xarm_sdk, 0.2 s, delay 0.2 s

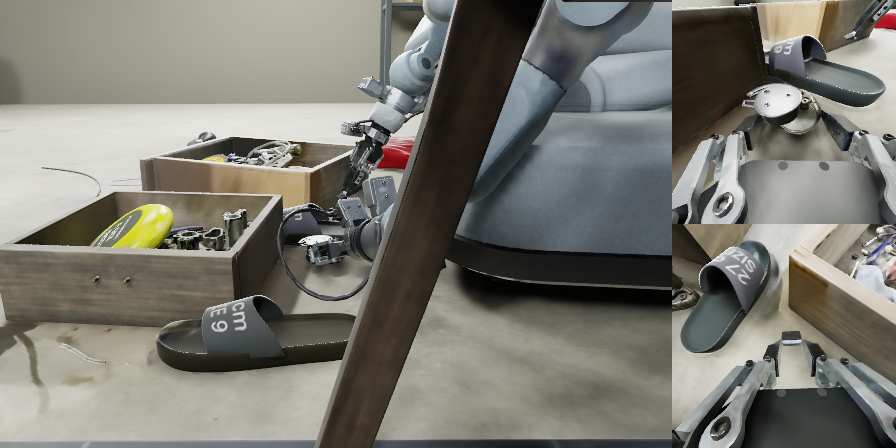R 218 -163 65, 46 21 -86, 43 -90 1, 30. L 227 114 15, 52 -74 -42, -82 -58 0, 76. Camera 95 1050 373, 12 -95 -30, -99 -12 0
right.set_servo_cartesian([218.4, -163.0, 65.1, 179.2, -30.2, 25.9])
right.set_gripper_position(250)
left.set_servo_cartesian([226.8, 113.6, 15.0, -179.9, -65.1, -54.9])
left.set_gripper_position(637)

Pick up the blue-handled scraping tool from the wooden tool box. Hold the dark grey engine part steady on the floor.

right.set_servo_cartesian([226.7, -123.6, 108.0, 179.4, -29.2, 34.8])
right.set_gripper_position(0)
left.set_servo_cartesian([226.7, 113.6, 15.0, -179.9, -65.1, -55.0])
left.set_gripper_position(298)
